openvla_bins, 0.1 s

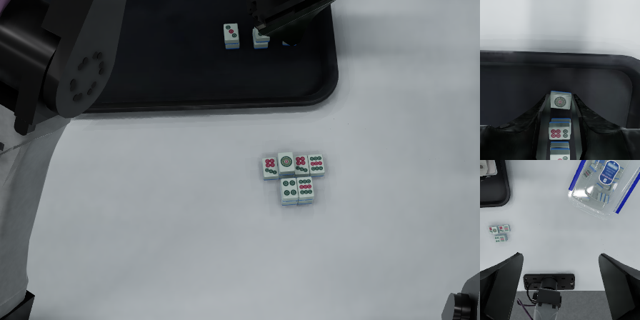R 269 -172 533, -1 -6 100, 100 1 1, 87. L 65 -161 841, 56 32 77, 8 90 -43, 24. Camera 717, 1 -43 -90

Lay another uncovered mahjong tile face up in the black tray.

128 128 128 128 128 128 255 128 128 128 128 128 128 107
